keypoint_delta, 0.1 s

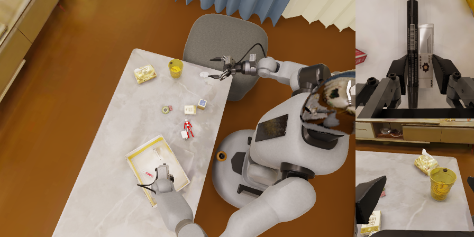R 179 1096 652, -95 28 15, 15 1 99, 98. L -52 1328 101, 3 96 29, 100 -5 5, 32. Camera 1360, 1 95 31, 100 -1 0

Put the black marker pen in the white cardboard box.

R500500500 L497506500467501496531498499
